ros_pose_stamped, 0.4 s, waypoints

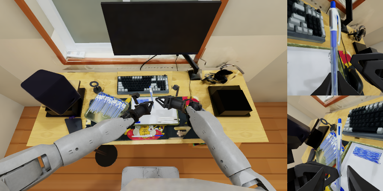R 531 -28 173, 43 85 -29, 47 -49 -74, 31. L 518 11 145, 66 -65 -37, -22 -64 74, 8. Base. Head 0 62. Camera 160 58 925, 46 0 -89, 0 -100 0
right_pose: {position: {x: 0.5310, y: -0.0279, z: 0.1731}, orientation: {x: -0.799, y: -0.089, z: -0.324, w: 0.499}}
right_gripper: {position: 0.0310}
left_pose: {position: {x: 0.5184, y: 0.0113, z: 0.1445}, orientation: {x: 0.825, y: 0.057, z: 0.372, w: 0.421}}
left_gripper: {position: 0.0083}
base: {forward: 0.0000, left: 0.0000, turn_left: 0.000}
head: {pan: 0.000, tilt: 1.091}

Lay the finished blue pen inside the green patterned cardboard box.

right_pose: {position: {x: 0.5313, y: -0.0292, z: 0.1727}, orientation: {x: -0.799, y: -0.089, z: -0.324, w: 0.499}}
right_gripper: {position: 0.0313}
left_pose: {position: {x: 0.5180, y: 0.0099, z: 0.1439}, orientation: {x: 0.825, y: 0.057, z: 0.372, w: 0.421}}
left_gripper: {position: 0.0000}
base: {forward: -0.0003, left: 0.0002, turn_left: 0.000}
head: {pan: 0.000, tilt: 1.093}
